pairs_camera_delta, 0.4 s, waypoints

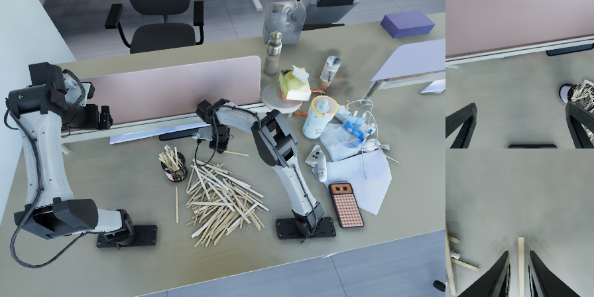R -10 2 1026, 2 53 85, 20 -83 52, 22. L -390 -80 740, -2 6 100, 100 -3 2, 98. Camera 896, -1 -52 -85

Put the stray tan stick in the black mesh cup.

R: position x=+0 y=+5 z=+8 rotation rx=+0.3 ry=-0.4 rz=+0.3 grip=-1 | L: position x=+0 y=+0 z=+0 grip=+1
